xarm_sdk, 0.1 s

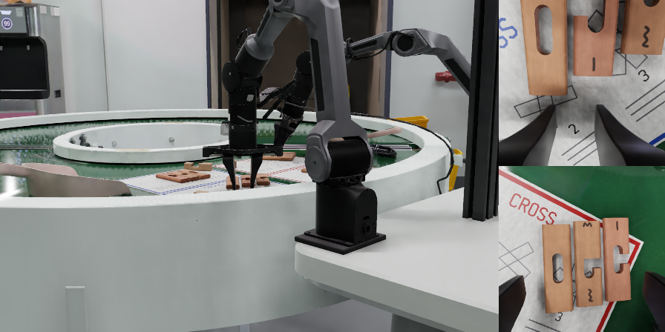R 523 -122 56, 37 7 -92, 51 -85 14, 99. L 314 213 19, 6 -6 -100, -67 -74 0, 32. Camera -602 1057 288, 72 -67 -18, -69 -73 -1
right.set_servo_cartesian([522.9, -122.5, 56.3, 171.6, -20.9, 33.7])
right.set_gripper_position(845)
left.set_servo_cartesian([314.4, 212.7, 19.4, 179.8, -4.6, -42.1])
left.set_gripper_position(274)

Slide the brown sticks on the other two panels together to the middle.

right.set_servo_cartesian([522.9, -122.5, 56.3, 171.5, -20.9, 33.8])
right.set_gripper_position(848)
left.set_servo_cartesian([317.5, 216.1, 16.0, 180.5, -4.6, -41.8])
left.set_gripper_position(263)
